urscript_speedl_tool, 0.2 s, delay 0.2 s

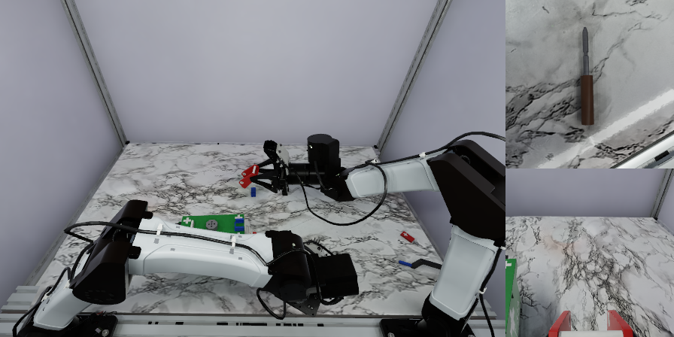R 14 447 506, -96 19 20, 18 -10 98, 37. L 111 573 250, 22 92 33, 86 -2 -50, 32. Camera 643, 1 65 76, 100 -1 0

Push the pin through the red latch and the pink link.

speedl(in_tool([0.000, 0.000, 0.000, 0.00, 0.00, 0.00]), a=5) # right
rq_move(255) # right
speedl(in_tool([0.001, 0.000, 0.003, 0.00, 0.01, 0.01]), a=5) # left
rq_move(172) # left
